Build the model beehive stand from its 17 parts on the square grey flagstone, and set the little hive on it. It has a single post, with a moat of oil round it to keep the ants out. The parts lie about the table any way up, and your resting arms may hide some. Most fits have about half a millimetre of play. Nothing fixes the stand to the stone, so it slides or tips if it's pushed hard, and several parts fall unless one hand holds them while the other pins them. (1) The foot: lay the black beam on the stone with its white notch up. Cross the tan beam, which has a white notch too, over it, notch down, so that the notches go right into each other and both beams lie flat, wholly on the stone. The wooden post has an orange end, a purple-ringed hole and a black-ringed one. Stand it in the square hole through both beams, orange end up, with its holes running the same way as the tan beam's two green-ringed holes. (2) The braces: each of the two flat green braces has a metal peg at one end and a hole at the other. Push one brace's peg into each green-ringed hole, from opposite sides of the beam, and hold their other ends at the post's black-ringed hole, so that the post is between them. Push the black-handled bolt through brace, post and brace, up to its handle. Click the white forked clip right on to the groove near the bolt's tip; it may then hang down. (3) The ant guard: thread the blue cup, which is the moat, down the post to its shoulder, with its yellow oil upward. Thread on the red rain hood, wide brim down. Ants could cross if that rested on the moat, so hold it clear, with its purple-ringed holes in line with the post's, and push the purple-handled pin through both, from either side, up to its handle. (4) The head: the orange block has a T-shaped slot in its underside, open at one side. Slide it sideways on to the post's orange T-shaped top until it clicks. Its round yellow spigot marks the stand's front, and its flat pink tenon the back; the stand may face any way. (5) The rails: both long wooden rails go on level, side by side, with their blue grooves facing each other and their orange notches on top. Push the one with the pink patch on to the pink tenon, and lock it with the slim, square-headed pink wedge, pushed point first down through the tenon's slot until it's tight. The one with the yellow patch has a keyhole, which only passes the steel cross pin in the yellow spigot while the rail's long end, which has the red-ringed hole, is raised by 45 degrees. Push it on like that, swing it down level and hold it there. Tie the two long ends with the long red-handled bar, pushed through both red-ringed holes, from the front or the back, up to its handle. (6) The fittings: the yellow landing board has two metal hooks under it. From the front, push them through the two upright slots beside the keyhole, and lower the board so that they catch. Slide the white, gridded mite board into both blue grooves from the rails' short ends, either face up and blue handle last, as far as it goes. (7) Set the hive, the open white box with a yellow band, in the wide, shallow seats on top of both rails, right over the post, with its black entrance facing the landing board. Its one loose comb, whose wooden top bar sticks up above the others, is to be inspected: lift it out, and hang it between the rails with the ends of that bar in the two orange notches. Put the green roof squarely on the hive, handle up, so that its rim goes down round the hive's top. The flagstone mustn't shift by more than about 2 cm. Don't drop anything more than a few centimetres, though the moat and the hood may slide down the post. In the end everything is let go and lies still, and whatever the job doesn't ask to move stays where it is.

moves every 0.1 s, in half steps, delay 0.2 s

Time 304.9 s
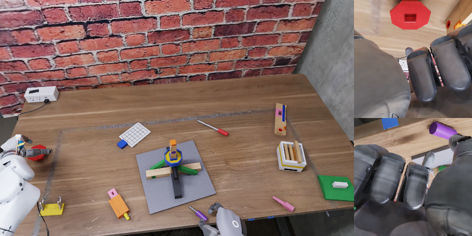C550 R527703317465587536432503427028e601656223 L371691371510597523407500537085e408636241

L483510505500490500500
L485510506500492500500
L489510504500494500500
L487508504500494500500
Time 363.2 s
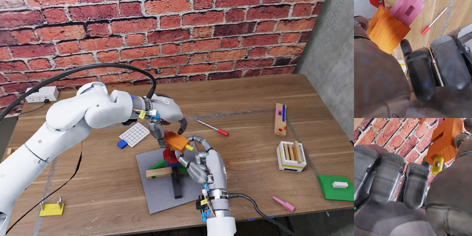C550 R506650350420515558441500419041e592660227 L497648357491599505560501580053e407614276

L502464502
L500484502
hold
hold
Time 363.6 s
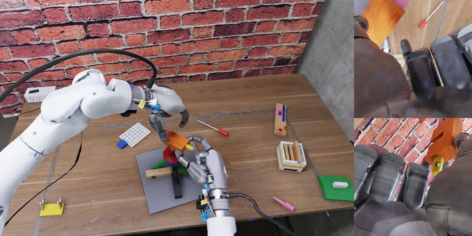C550 R506650350420515558441500419041e593660227 L497639357491599506560500580053e407611277

hold
R489502480502484500490 L483500519494500485521
R478504460506468499490 L465498539489500470521
R488516460507464497490 L446510546485496465512
R499528469504464499490 L446518536483494465500
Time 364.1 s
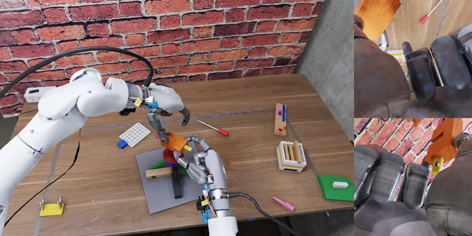C550 R504650348416513552448500415041e596659228 L497638358499600504562497579068e407611277

R508538485502464500490 L449524524483492465500
R513538496500462502490 L450528518486492463500
R517534509500464502490 L454532509488492464500
R518532515499464504490 L454536507485490465500
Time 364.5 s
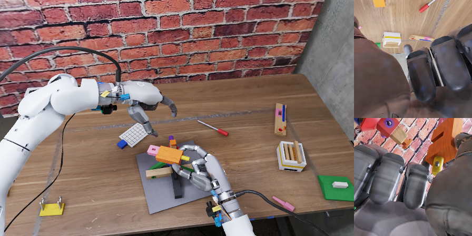C550 R503654342404510527473501404041e609655234 L488640364524597495558490581074e407614275

R517528523499464506490 L460538500485488465500
R516526529499464506490 L462540498485486465500
R512520540501466506490 L465544490485486465500
R506518548501468508490 L469546489485484467500
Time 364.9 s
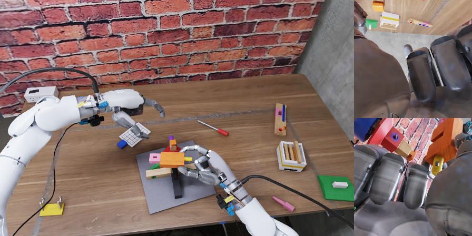C550 R505659344400505500499498400041e615653247 L480645365549587489549483585074e408620272

R502512549501482504490 L476550488485482467500
R495510544 L482554485485482467500
R496506522 L488558484485482469500
R499504508 L493558483485480469500
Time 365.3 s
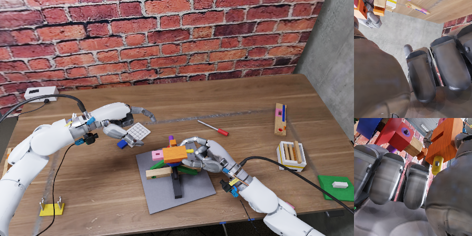C550 R507661352401500483517499401041e612654261 L475652363569571489535480592074e409627267

R500504500 L501558484485478469500
R500504500 L507562483484478471500
R500504500 L517566482484476471500
R500504500 L523564485484476471500
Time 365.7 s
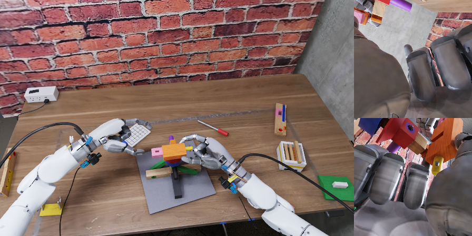C550 R506661354401501483517500401041e611654263 L475661361584554494518483597074e412635259

R500504500 L535568483484476473500
R500504500 L538562488485476477500
L530544489488484484500
L528532492492490489500
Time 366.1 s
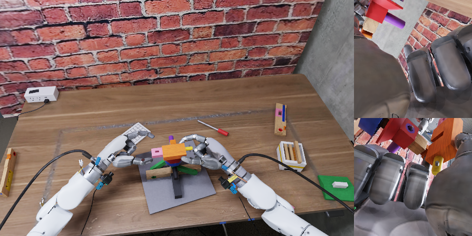C550 R506661353401501483517499401041e611654263 L479672360593537506498491600074e417644251

L524526500495490493500
L527526498495492493500
L521520497495494493500
L518518499497494495500
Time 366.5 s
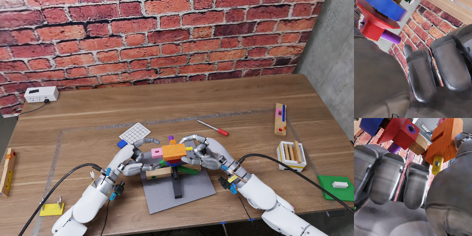C550 R506662353401501483517499401041e611654263 L485679359595530512489496599074e421649247

L514518498496494497500
L515514496
L513514496497498495500
L512514498497496495500
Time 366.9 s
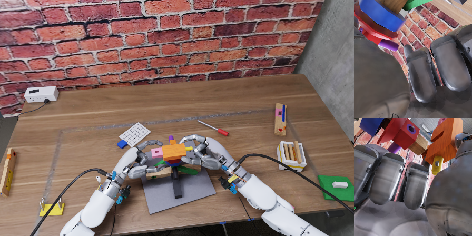C550 R506662354401501483517499401041e611654263 L487681359595528515485499599074e424651245

L511516498496496497500
L507512497
L505504497
hold
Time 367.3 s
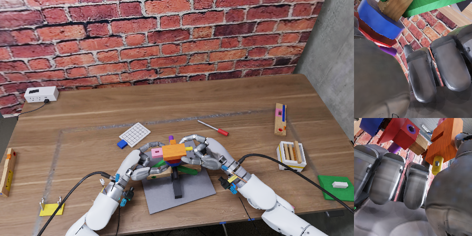C550 R506662354401501483517499401041e611654263 L489683359595526516483501598074e426652245

hold
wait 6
L512504502
L522506504
L526506504
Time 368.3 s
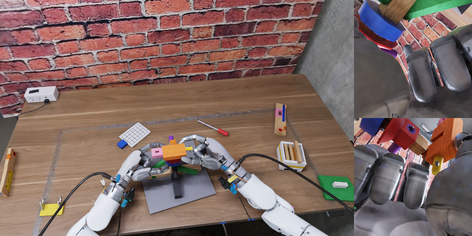C550 R506662354401501483517499401041e611654263 L490684359595526516483501598074e426652245

L514502504
L509502506
L511504506
L514504504
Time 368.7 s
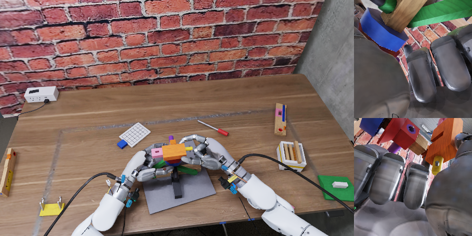C550 R506662354401501483517499401041e611654263 L494685359595526516483501599074e428653245

L514504504
L514504504
L512502504
L506502503500500500460
